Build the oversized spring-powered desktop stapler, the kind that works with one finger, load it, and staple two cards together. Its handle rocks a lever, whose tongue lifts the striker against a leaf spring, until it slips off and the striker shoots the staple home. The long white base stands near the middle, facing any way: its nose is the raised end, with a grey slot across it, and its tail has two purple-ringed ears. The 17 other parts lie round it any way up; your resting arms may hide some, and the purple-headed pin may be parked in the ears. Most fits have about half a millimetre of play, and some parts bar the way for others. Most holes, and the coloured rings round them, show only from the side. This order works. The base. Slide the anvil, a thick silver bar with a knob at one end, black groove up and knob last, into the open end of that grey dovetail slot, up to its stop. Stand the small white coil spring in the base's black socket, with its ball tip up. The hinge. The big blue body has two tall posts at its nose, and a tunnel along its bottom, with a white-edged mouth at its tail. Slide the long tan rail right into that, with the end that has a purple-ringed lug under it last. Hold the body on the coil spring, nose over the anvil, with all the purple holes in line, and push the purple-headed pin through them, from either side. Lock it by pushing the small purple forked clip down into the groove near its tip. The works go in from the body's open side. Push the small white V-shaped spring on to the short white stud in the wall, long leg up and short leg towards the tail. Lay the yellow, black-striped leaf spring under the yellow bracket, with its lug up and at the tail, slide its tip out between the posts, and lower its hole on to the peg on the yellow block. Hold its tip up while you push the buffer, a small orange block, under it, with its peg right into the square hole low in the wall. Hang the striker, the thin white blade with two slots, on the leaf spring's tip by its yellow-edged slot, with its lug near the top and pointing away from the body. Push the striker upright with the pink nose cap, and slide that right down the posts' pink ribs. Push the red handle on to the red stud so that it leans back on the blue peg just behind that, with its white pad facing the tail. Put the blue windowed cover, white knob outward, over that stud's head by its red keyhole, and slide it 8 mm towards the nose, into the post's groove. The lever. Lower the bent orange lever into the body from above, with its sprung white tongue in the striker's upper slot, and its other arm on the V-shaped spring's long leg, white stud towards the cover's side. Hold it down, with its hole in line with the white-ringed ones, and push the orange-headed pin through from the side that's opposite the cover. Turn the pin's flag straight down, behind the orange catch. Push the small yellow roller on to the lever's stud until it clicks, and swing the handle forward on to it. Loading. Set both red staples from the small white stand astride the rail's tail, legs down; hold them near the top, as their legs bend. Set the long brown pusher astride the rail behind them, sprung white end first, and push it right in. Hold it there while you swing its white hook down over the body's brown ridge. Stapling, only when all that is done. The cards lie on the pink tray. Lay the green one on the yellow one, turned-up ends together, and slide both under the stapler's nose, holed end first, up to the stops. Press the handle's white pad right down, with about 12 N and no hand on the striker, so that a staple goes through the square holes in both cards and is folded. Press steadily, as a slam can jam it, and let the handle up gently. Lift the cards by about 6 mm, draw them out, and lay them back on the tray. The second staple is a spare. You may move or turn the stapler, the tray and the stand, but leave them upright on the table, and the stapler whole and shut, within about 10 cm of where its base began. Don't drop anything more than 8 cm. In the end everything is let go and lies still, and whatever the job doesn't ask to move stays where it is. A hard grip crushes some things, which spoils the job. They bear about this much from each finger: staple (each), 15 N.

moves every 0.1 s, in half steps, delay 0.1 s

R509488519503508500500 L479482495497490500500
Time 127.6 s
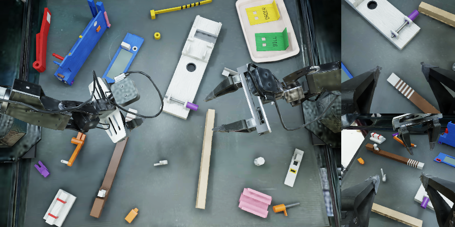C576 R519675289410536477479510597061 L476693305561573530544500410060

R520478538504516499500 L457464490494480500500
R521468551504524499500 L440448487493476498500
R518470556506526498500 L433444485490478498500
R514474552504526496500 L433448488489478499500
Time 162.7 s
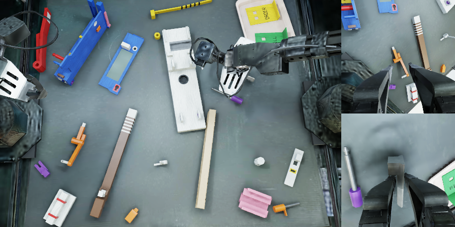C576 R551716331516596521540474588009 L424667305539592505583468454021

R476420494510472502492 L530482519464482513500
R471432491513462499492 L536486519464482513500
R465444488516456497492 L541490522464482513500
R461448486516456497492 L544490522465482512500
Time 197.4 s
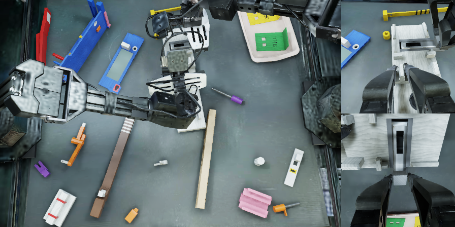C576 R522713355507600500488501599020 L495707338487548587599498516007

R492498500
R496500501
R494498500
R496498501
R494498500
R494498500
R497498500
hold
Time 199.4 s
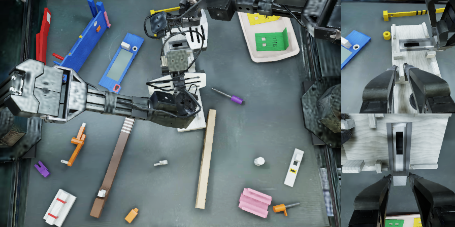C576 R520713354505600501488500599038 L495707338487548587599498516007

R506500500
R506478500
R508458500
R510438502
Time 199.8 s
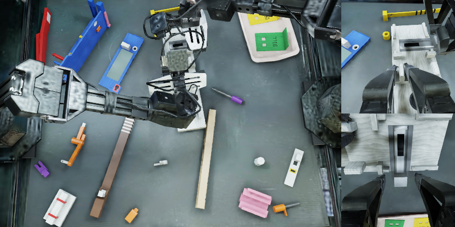C576 R521712354507600500488501599041 L495707338487548587599498516007

R511424506
R516402499501498501500
R522384494501496504500
R530374476501492504500
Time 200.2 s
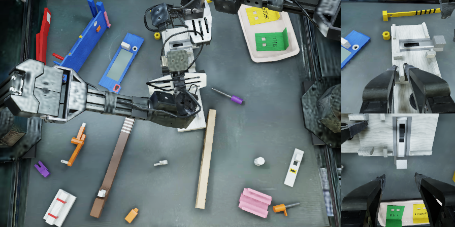C576 R523697353506600500487501599041 L495707338487548587599498516007

R536374465503490503500
R543388443501488501500
R545398428501486501500
R547428423500486500500
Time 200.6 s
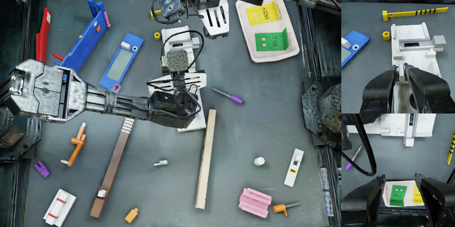C576 R529676345503600502481499598041 L495707338487548587599498516007

R547456426499488499500
R545470430499490499500
R533486452500494497500
R533494449500494497500
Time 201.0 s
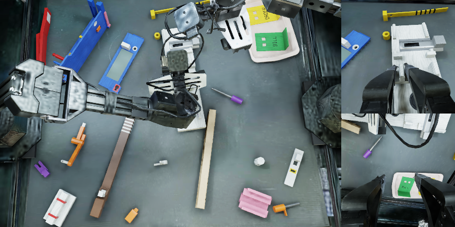C576 R535668333501600502474499596041 L495707338487548587599498516007

R537498443499494496500
R542496430497492497500
R531500451499494496500
R531506448499494496500
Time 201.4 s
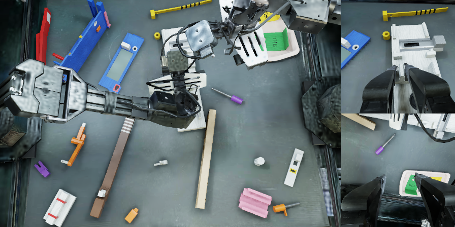C576 R540666323500600501469499595041 L495707338487548587599498516007

R534512442500494497500
R539512430500492497500
R528512451500494497500
R528518451499494496500
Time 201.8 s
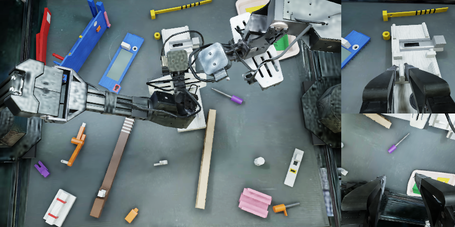C576 R545666312499600501465499594041 L495707338487548587599498516007

R533526444499494496500
R537528430499490496500
R527524449500492497500
R527528452502494496500
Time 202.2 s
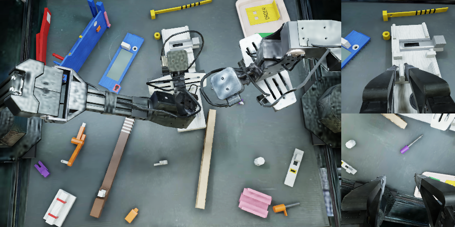C576 R550669302499600500460499592041 L495707338487548587599498516007

R530536446500494494500
R535542434500492494500
R524534455502494496500
R524538457502494496500
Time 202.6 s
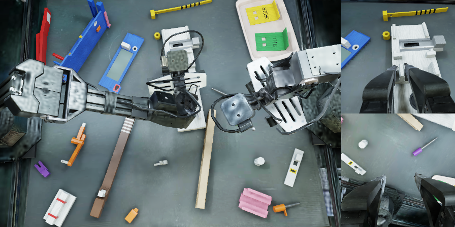C576 R554673292498600500457500590041 L495707338487548587599498516007

R527546455502494496500
R532556442502490496500
R524542460502492496500
R522550464502494496500
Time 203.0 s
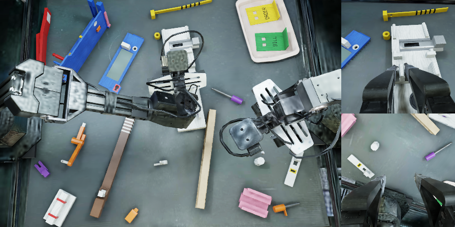C576 R558678283498600499453500588041 L495707338487548587599498516007

R523560463503496495500
R525572453503494495500
R520556469503494495500
R517566480503494495500
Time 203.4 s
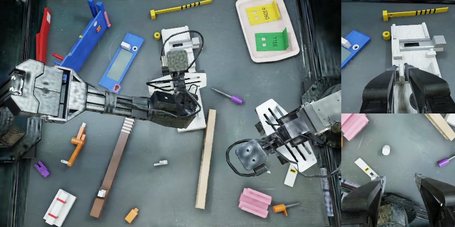C576 R560686275497600498450501587041 L495707338487548587599498516007

R515574481504496496500
R518580478505496493500
R517570483505494493500
R512562495506496495500
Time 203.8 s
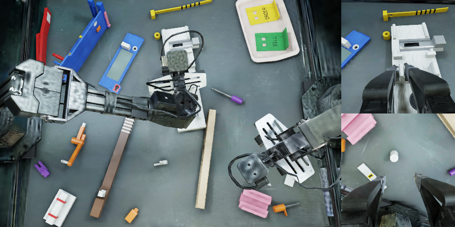C576 R562695271497600497448501585041 L495707338487548587599498516007

R510554499506498495500
R510548505505498493500
R511544506505500493500
R509540508505500493500
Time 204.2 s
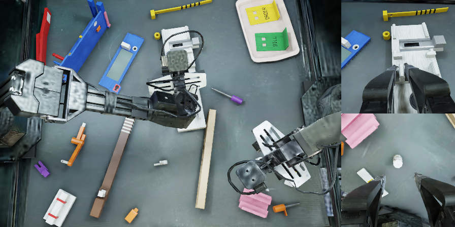C576 R562701270497600497447501585041 L495707338487548587599498516007

R509538508505498493500
R511536506505498493500
R510534505504498496500
R511534506506498495500
